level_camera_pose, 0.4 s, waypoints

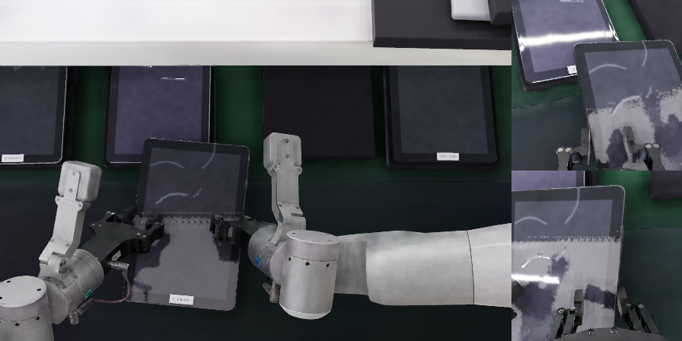R -30 1016 249, -35 83 43, 93 36 5, 36. L -164 1017 255, 38 67 64, 93 -27 -26, 36. Camera 1098, 0 95 31, 100 0 0
R492754312465583543593536505036 L459754314538567564593473474036

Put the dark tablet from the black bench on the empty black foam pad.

R500752324463582544592538508035 L470752324539566564592471474034
